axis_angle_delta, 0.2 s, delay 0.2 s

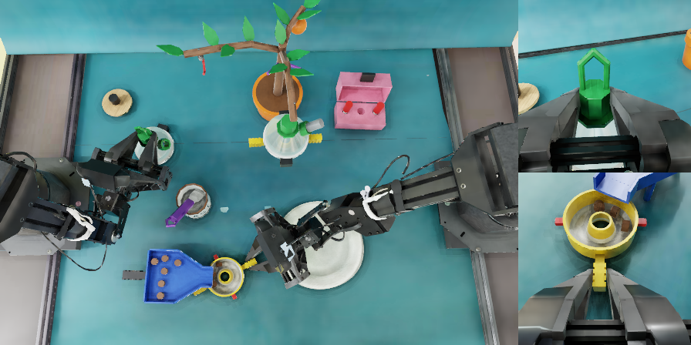R -118 24 18, -38 71 -59, 89 46 -1, 12. L 134 239 86, 96 -26 -11, -27 -96 1, 24. Camera -138 11 796, 26 0 -97, -1 -100 0

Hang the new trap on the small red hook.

right position: -4.7 1.4 -0.2; rotation: -0.01 0.03 1.00 5.8; gripper: 0.0
left position: -4.0 -0.5 6.1; rotation: -0.09 0.07 -0.99 7.7; gripper: 0.0
